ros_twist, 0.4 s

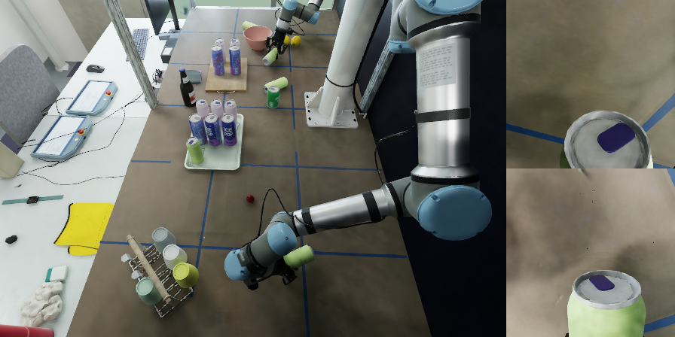R 309 -436 49, 27 19 -94, -84 53 -14, 58. L 259 859 65, -54 -26 -80, 43 -90 0, 58. Camera 379 1110 1009, 2 -57 -82, -100 -3 -1

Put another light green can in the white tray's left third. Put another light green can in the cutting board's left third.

right_twist: {linear: {x: 0.007, y: 0.001, z: 0.030}, angular: {x: 0.00, y: 0.00, z: 0.00}}
right_gripper: {position: 0.018}
left_twist: {linear: {x: 0.023, y: -0.001, z: 0.010}, angular: {x: 0.00, y: 0.00, z: 0.00}}
left_gripper: {position: 0.018}
